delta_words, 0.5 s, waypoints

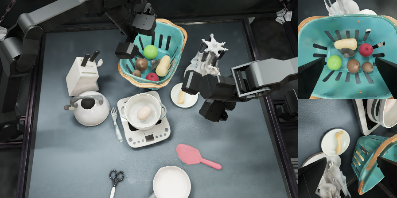R 144 695 320, -45 82 36, -84 -52 13, 85. L -14 658 471, 48 88 -7, -33 11 -94, 86. Camera 823, 0 92 39, 100 1 0

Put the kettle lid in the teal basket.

R right 0 tipaway 0 open 1 L left 6 up 17 near 4 tipaway 1 tipright 1 open 1
